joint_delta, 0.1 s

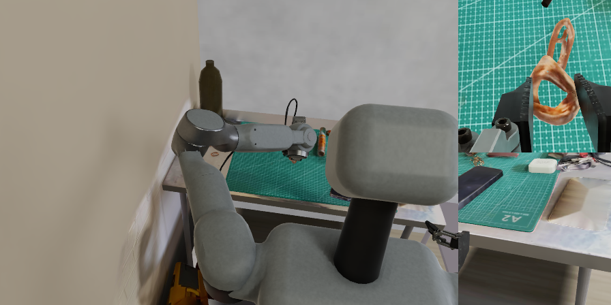R joints -101 63 73 132 42 -31 -27, 415 -332 124, 92 27 -30, 27 -96 -4, 100. L joints -38 -65 84 -80 -139 13 -49, 722 96 57, 64 1 -77, 1 -100 -1, 26. Camera -388 139 908, 78 14 -61, 19 -98 0

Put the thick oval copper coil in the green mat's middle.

L518466501529512502520474
